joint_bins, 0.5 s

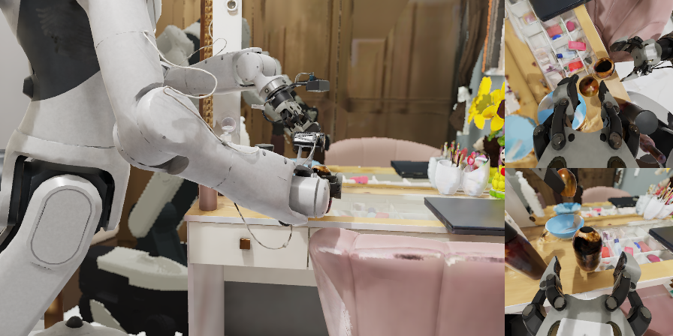R joints -73 -62 65 -67 -78 -37 -23, 479 -132 85, 62 77 -10, 78 -63 0, 103. L joints 45 -77 -49 -82 50 -17 -59, 511 -27 175, 36 -59 -72, -82 -57 6, 33. Camera -98 -1087 345, 38 90 -20, 92 -39 1

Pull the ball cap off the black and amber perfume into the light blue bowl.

117 142 130 113 138 129 128 220 136 129 125 130 143 170 115 0
